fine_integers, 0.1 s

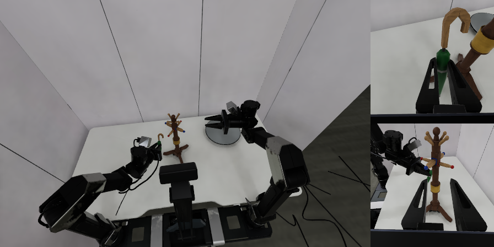R 326 -143 297, 13 99 -2, 99 -13 -1, 35. L 326 100 159, 84 -43 -32, -42 -90 12, 17. Camera -122 -13 809, 66 -4 -75, -10 -99 -3
32582,-14312,29655,-13234,-11472,-12889,3509,32558,9993,15858,22658,-3921,15814,1699

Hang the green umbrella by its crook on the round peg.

32583,-14316,29663,-13238,-11470,-12893,3552,28661,9155,18599,20713,-4452,17056,0
